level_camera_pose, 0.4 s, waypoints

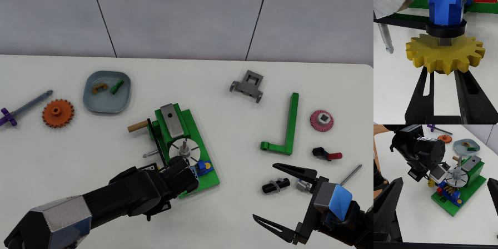R 146 591 112, -87 23 44, 45 1 89, 96. L -79 830 181, -5 93 37, 33 36 -87, 24. Camera 894, 0 93 38, 100 0 0
R536648278413523544545501589096 L480708295495593537533536413024

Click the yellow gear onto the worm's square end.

R536648278413523544545501589097 L483708296496592538533537413000
